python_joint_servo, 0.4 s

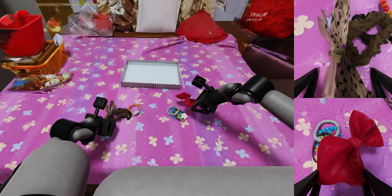R joints -4 58 -13 -134 21 55 -38, 481 -150 73, 32 50 -81, 83 -55 -1, 54. L joints 31 51 16 -144 46 56 5, 428 243 16, 63 -17 -76, -27 -96 -1, 77. Torso joints 354. Base. Camera 63 59 556, 69 1 -72, 0 -100 -1
right.servo_j([-0.069, 1.014, -0.228, -2.339, 0.372, 0.952, -0.661])
right.gripper.move(0.054)
left.servo_j([0.545, 0.889, 0.281, -2.514, 0.806, 0.975, 0.091])
left.gripper.move(0.077)
torso.move(0.354)
base.move(0.000, 0.000, 0.000)

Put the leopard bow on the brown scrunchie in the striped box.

right.gripper.move(0.049)
left.servo_j([0.546, 0.869, 0.280, -2.512, 0.758, 0.977, 0.057])
left.gripper.move(0.064)
